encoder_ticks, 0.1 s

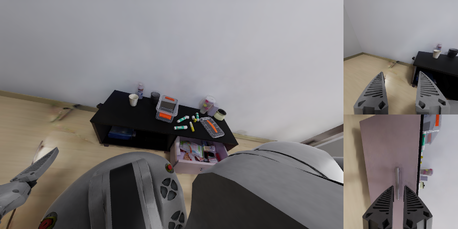R joints -122 -2 22 -83 -59 12 -51, 6 -540 204, 80 -51 -32, 28 -15 95, 35. L joints 128 -3 -7 -163 -4 17 -5, 327 259 433, 92 1 -39, 1 -100 0, 119. Base. Head -31 47. Camera 45 -6 873, 56 -50 -66, -43 -86 28
659,2027,2293,1109,1374,2183,1464,35,3510,2011,1965,195,1998,2243,1991,119,0,0,2048,1690,2587

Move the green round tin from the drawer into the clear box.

602,2060,2343,994,1366,2139,1567,36,3510,2011,1965,195,1998,2243,1991,119,0,0,2048,1691,2587
